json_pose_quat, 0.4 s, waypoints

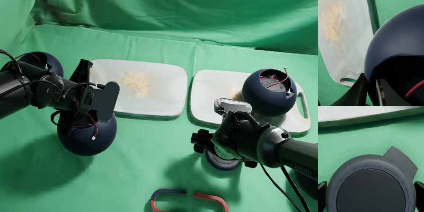R 351 -86 25, 35 -9 -93, -16 -99 4, 91. L 361 243 131, 53 -8 -85, -84 13 -53, 10. Camera 18 17 615, 59 11 -80, 18 -98 0
{"right": {"position": [0.351, -0.086, 0.025], "rotation": [0.034, 0.980, -0.073, 0.183], "gripper": 0.091}, "left": {"position": [0.361, 0.243, 0.131], "rotation": [0.182, -0.627, 0.728, -0.209], "gripper": 0.010}}

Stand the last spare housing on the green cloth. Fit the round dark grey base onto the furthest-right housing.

{"right": {"position": [0.353, -0.088, 0.027], "rotation": [0.060, 0.967, -0.167, 0.180], "gripper": 0.086}, "left": {"position": [0.343, 0.266, 0.113], "rotation": [0.201, -0.642, 0.708, -0.216], "gripper": 0.000}}
